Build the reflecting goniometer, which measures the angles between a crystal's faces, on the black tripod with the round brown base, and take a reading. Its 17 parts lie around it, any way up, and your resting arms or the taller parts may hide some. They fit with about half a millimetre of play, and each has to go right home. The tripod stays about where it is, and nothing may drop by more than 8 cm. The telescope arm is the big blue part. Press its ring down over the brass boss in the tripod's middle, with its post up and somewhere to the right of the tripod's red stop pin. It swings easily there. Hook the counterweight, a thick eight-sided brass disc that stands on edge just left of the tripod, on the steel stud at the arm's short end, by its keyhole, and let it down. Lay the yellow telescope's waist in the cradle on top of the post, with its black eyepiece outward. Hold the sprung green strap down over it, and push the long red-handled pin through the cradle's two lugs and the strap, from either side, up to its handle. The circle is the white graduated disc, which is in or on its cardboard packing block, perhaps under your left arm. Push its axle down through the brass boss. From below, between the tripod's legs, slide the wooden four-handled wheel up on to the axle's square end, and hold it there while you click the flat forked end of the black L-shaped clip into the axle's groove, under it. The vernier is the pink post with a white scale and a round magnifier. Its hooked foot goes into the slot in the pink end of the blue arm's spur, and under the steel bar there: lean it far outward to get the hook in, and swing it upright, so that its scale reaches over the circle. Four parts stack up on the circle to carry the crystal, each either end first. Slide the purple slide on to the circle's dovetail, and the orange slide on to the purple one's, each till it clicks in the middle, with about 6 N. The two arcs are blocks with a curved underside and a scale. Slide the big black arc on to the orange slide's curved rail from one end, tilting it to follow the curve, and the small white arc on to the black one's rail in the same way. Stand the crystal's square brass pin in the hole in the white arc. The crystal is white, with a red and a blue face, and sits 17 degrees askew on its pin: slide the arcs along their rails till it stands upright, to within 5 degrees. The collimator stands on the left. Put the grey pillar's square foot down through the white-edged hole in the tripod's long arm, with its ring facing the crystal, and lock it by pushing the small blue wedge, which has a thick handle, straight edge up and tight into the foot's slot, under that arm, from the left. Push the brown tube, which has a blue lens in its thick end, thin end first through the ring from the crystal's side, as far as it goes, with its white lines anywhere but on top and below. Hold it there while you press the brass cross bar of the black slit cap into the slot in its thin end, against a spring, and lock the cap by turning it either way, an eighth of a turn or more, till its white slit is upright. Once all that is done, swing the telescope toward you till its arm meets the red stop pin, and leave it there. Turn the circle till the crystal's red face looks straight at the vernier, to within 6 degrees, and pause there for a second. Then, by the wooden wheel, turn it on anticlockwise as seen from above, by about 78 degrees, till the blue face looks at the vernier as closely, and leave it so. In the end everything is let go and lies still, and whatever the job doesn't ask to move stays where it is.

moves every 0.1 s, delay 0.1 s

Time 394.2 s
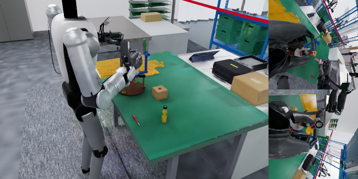C530 R497618565461501592589475537013e458636466 L480605592552520417416532456021e382635614

R518529492492497501491 L496494534512501506500
R518531494491497501491 L495499535511502507500
R518529495492497501491 L496501533510501507500
R516529498492496501491 L497509532510501507500e493479541
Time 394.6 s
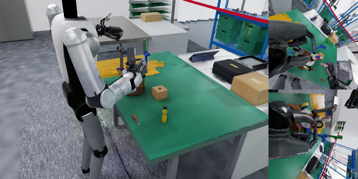C530 R503630562457510590588481544013e464634463 L479604605546537420412529463021e382630630

R515530500491496501491 L496516531510501507500e489477541
R516531500491497501491 L495521533511501508500
R515530501492497501491 L495523529510502507500
R514530503492496501491 L497525527509501506500
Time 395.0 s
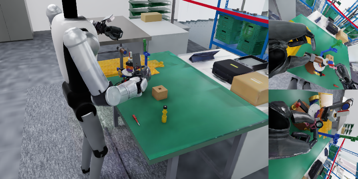C530 R509642561452520585585489551013e470632465 L477611617540553425408525469021e379623644

R513527504492496501491 L497525525508500506500e492483520
R510517503495498501491 L498517516505500505500e494484518
R505506502 L498514514504501504500
L498513513503501503500
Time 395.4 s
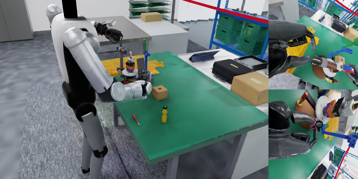C530 R514651562448526581584495555013e475630470 L476619625535562430406521472021e377617650

L498513514504500503500
L498510510504500502500
L499508508503501502500
L499506507e499492508
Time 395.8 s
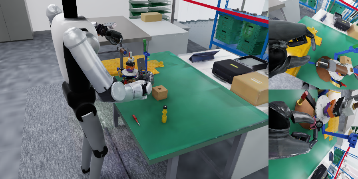C530 R514651562448526581584495555013e476630470 L475624629533566433406519473021e376616652

L499504507502500501500e499492508
L499504506
L500504505501500501500
L500504504
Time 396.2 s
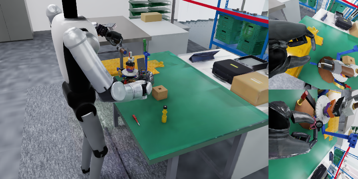C530 R514651562448526581583495555013e476629470 L475626631531568434405518474021e376614653

L499503504502500501500
L499503504
L500501503
Le500495504
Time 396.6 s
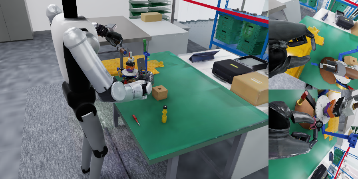C530 R514651562448526581583495555013e476629470 L475628633530569435405518474021e376613654

Le500495504
hold
hold
hold
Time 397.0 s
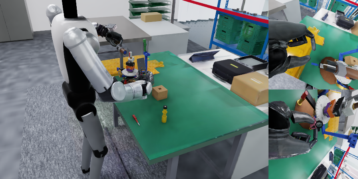C530 R514651562448526581583495555013e476629470 L475628633530570435405518475021e376613655

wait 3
R500502501500499500491
R501504501500498500491
R501505502500498500491
R501504502500498499491
R501502501
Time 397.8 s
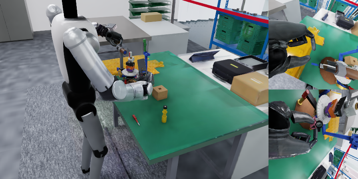C530 R514653563446526580582494557013e477629472 L475628633530570435405518475021e375612655

hold
hold
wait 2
R500501500
R500502500499501501491
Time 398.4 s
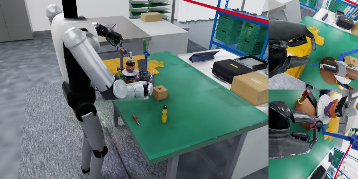C530 R514653563446527580582494558013e478628473 L475628633530570435405518475021e375612655

R500502500
R500502500
hold
R501502500
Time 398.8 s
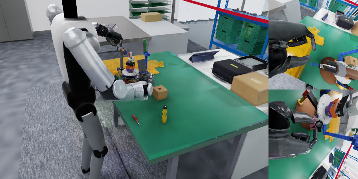C530 R514654563446527580582495557013e477628473 L475628633530570435405518475021e375612655

R500502500
R499502499
R500503499
R500503499
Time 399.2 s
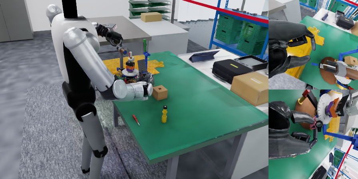C530 R514654563446526580582495557013e477628473 L475628633530570435405518475021e375612655

R500504500
R499504500
R500504500
R500504500
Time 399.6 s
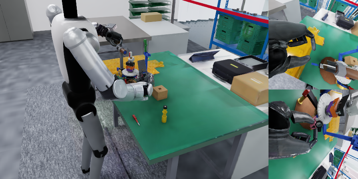C530 R514655563446526580582495557013e477628473 L475628633530570435405518475021e375612655

R499505500
R498505499
R499505499
R499505499
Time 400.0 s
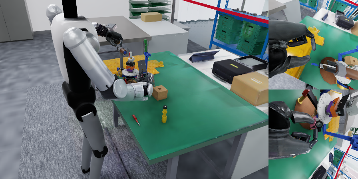C530 R514655563446526580582494557013e478628474 L475628633530570435405518475021e375612655

R499505499
R499505499
R499505499
R499505499
R499505499
R499505499
R499505499
R499505499
R499505499
R498505499
R498505499
R499505499
R499505499
R498502499
R498500499
R499498498
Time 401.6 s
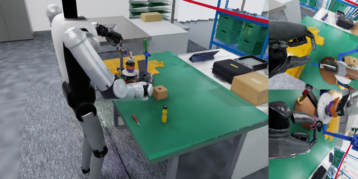C530 R514655563446526580582494557013e478628474 L475628633530570435405518474021e375612655

R500497498
R502497498
R502498498
R502499498
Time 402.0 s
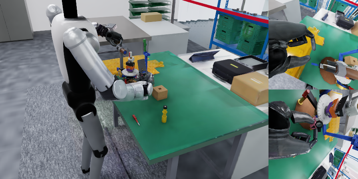C530 R514654563446527580582495557013e477629472 L475628633530570435405518474021e375612655

R502499499
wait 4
R501501499501501499492
R501501499501502498492
hold
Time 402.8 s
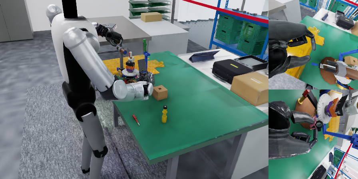C530 R515653562447527580582494556013e477628472 L475628633530570435405518474021e375612655

R499501500
R499501500
R499502500
R499502500
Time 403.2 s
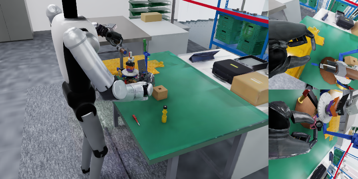C530 R515654562448527581583493556013e477629472 L475628633530570435405518474021e375612655

R499502501
R499502501
R499502501
R499502501
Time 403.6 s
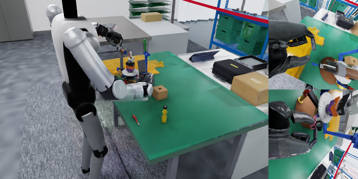C530 R515654562448527581583493555012e477629472 L475628633530570435405518474021e375612655

R498501501
R498501501
R498501500
R499502500
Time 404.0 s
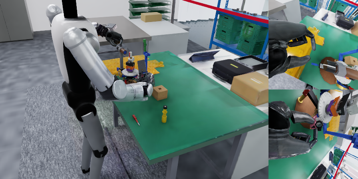C530 R515654562448527581583493555012e477629473 L475628633530570435405518474021e375612655

R499502500
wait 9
R499500501
R499501501499499502492
hold
hold
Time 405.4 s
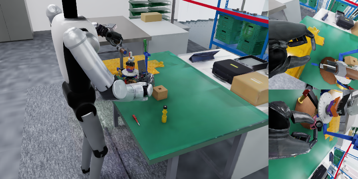C530 R514655562447527581583494556012e477629473 L475628633530570435405518474022e375612655

R500501500
hold
R500501500
R500501500
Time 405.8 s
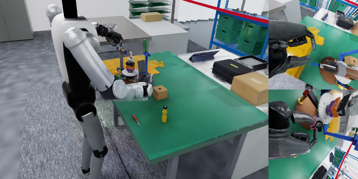C530 R514655563447527580582495556012e477629473 L475628633530570435405518474022e375612655

R500502500
hold
hold
hold
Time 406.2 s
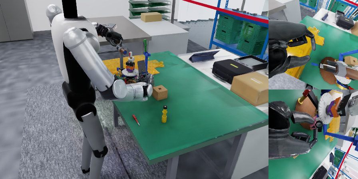C530 R514656563447526580582495556012e477629473 L475628633530570435405518474022e375612655

hold
hold
R500501499500502499492
R500501498500505498492
R500501498500504499492
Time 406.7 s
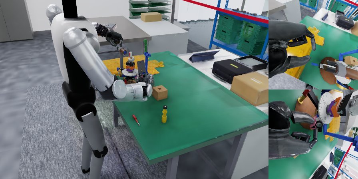C530 R514656563448527581583494555012e477629473 L475628633530570435405518474022e375612655

hold
R502499500
hold
R501500500
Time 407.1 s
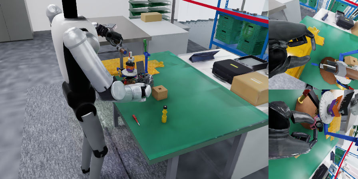C530 R514657562450528582584494553012e475630472 L475628633530570435405518474022e375612655

hold
R501500500
R501501500
R501500500
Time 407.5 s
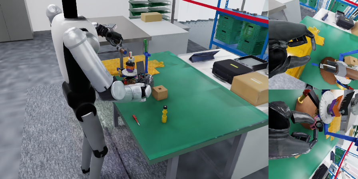C530 R514657562450527582585494553012e475630473 L475628633530570435405518474022e375612655

hold
hold
hold
R501499500496500498492
R500498501492501495492
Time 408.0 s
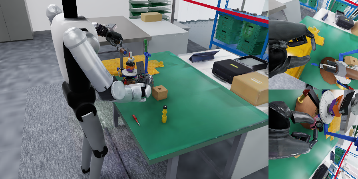C530 R514657563451529582585494553012e475630472 L475628633530570435405518474022e375612655

R499497501491500493492
R498497501491500493492
R498497501490500492492
R498496502490500491492
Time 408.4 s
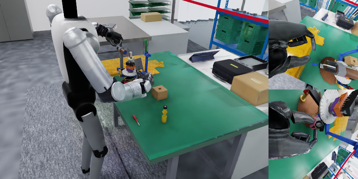C530 R513656564454544578584493554012e476630469 L475628633530570435405518474022e375612655

R498496502489500490492
R497496503487500490492
R497496503487500489492
R497497503487499489492
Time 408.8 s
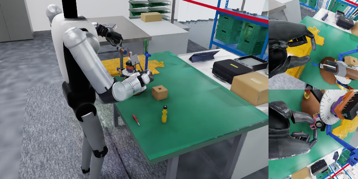C530 R512654565462562568583491555012e477629467 L475628633530570435405518474022e375612655

R497497503487499490492
R497497503487499490492
R496497504487499489492
R496498504488500489492
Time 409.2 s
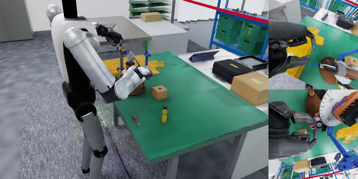C530 R511654566472579555581489557012e479627467 L475628633530570435405518474022e375612655

R498499502493500494492
R498499502493499495492
R497499503490499492492
R497499504490500492492e497502511
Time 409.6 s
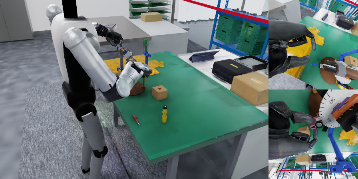C530 R510653567481588544580488559012e481627469 L475628633530570435405518474022e375612655

R498499503492500493492e494504512
R498499502494500496492
R498499502496500497492
hold
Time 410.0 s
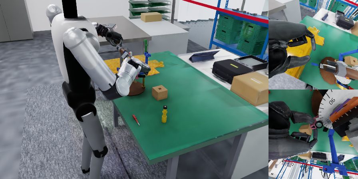C530 R509653568490594533579487560012e480627472 L475628633530570435405518474022e375612655

Re496502503
Re496502503
hold
hold
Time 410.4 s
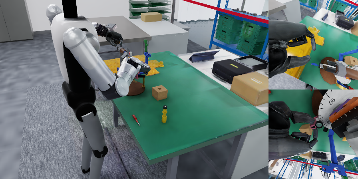C530 R509653569491594533579487560012e479628473 L475628633530570435405518474022e375612655

hold
R500500500500500500524
R500500500500500500524
R500500500500500500517
R500499501500499500505
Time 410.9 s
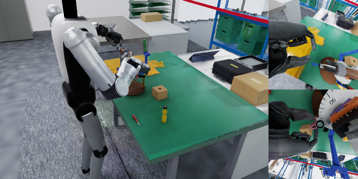C530 R509653568491594532579487560027e479628473 L475628633530570435405518474022e375612655

hold
hold
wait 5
R500499499504498504500
R500498498509495507500
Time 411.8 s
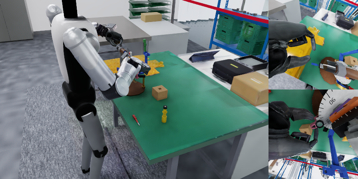C530 R508653569488593534577487562028e479627472 L475628633530570435405518474022e375612655

R502499495510494508500
R502500495509494508500
R503499496509494508500
R502499496510494508500
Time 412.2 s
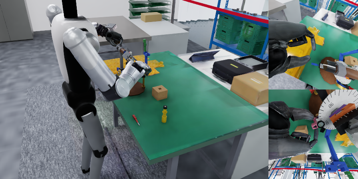C530 R508652568475586544573487567028e480627470 L475628633530570435405518474022e375612655

R502499496506497504500
R500501496
R495500495
R493499493
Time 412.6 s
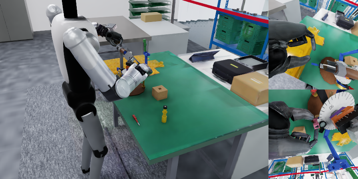C530 R508652566469581549571486569028e480627467 L475628633530570435405518474022e375612655

R492500492
R491500492
R491500493
R490500494e490505494
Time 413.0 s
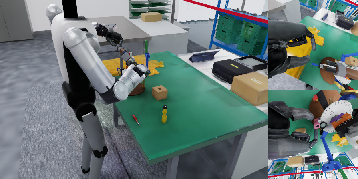C530 R505652563469581549571486569028e478628464 L475628633530570435405518474022e375612655

R490500494e489505494
R488500495
R488500496
R489500496
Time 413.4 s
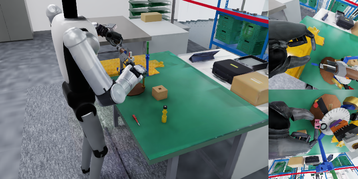C530 R501652561469581549571486569028e475629462 L475628633530570435405518474022e375612655

R489500497
R488501497
R487501498
R487501499
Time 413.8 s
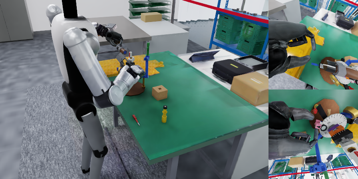C530 R496652560469581549571486569028e472631460 L475628633530570435405518474022e375612655

R488500500
R488500500
R487500501
R488499502
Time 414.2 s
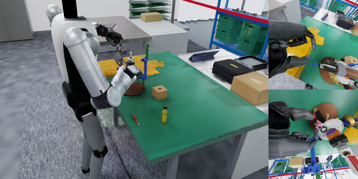C530 R492652560469581549571486569028e470631459 L475628633530570435405518474022e375612655

R491499502
R493499502
R493499503
R493499503
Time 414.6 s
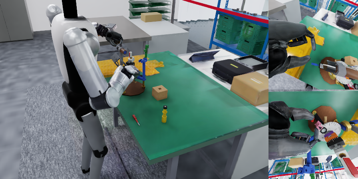C530 R489652561469581549571486569028e469632459 L475628633530570435405518474022e375612655

R494499503
R496499502
R496499502
R495499502
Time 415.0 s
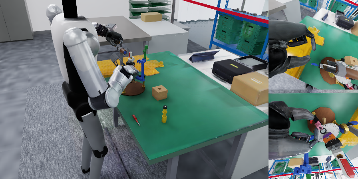C530 R487652561469581549571486569028e468632459 L475628633530570435405518474022e375612655

R495499502
R497499502
R498499501e495502503
Re495502502
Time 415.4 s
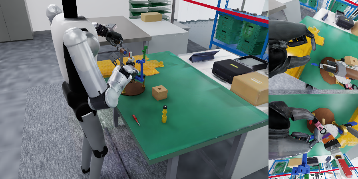C530 R486652561469582549571486569028e467633459 L475628633530570435405518474022e375612655

R499499501
hold
hold
R508502493500500500509
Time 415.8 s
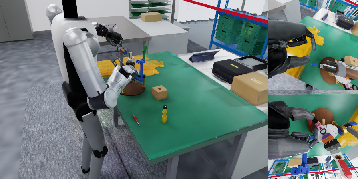C530 R486652562469581549571486569028e466633459 L475628633530570435405518474022e375612655

R516505485500500500509
R524508476497501498506
R526507473494502496500
R524505476494502496500
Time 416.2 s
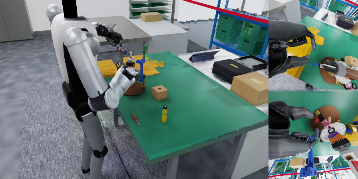C530 R494655554471584546571487569035e469631454 L475628633530570435405518474022e375612655

R522503476492502494500
R523503473489502492500
R520502478490502493500
R520502478490502493500
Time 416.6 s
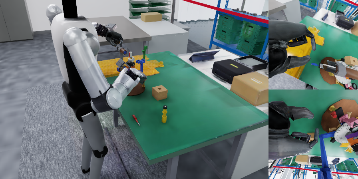C530 R501656545478590537572490569035e473628449 L475628633530570435405518474022e375612655

R521502475489503491500
R519501478491503492500
R519501478491502493500
R522502474489502492500e502496493
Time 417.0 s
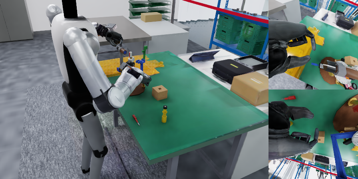C530 R509657535489597522573493568035e476625444 L475628633530570435405518474022e375612655

R519501478490502493500e499498495
R517502479491502494500
R521503475489503492500
R519501478491503493500
